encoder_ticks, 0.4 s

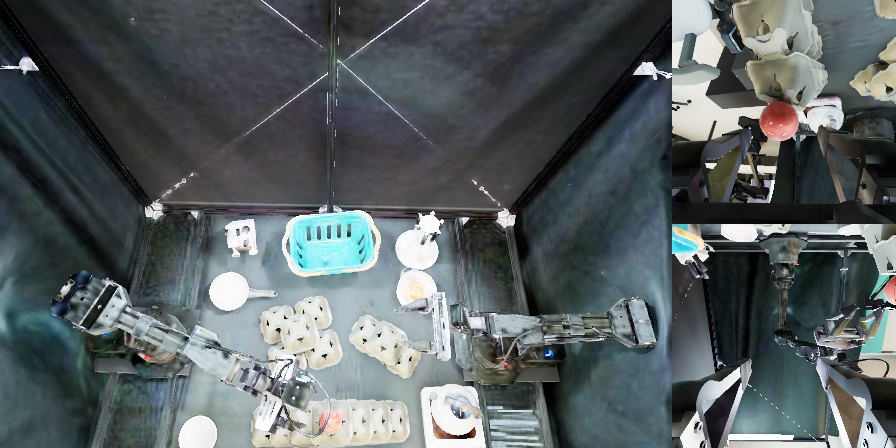R joints -1 -54 68 0 -13 1, -3 -168 287, 0 100 -4, -100 0 0, 61. L joints -22 -7 14 -1 38 -8, -179 39 258, -27 -65 -71, 95 -29 -10, 61. Camera -223 -3 1254, 44 -1 -90, 2 -100 2
2035,1435,2819,2045,1901,2056,61,1800,1964,2206,2036,2484,1958,61

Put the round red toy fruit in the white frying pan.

2035,1435,2819,2045,1901,2056,61,1800,2190,1835,2036,2864,1925,61
